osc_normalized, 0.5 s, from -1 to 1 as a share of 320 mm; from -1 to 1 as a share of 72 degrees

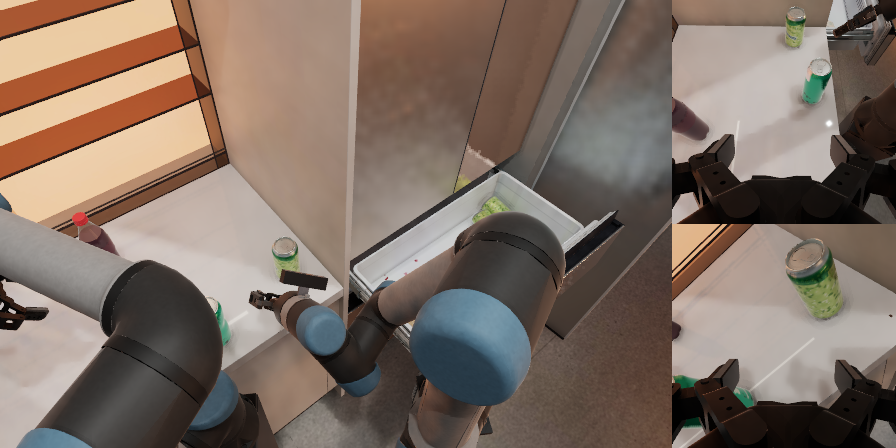R 231 117 413, 66 32 -68, -2 -90 -43, 84. L 168 527 609, 33 -53 -79, -85 -53 0, 85. Camera -296 42 1312, 63 -7 -78, -11 -99 0

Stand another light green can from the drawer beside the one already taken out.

[-0.044, -0.441, -0.115, -0.087, 0.338, -0.488, -1.00, 0.000, 0.000, 0.000, 0.000, 0.000, 0.000, -1.00]
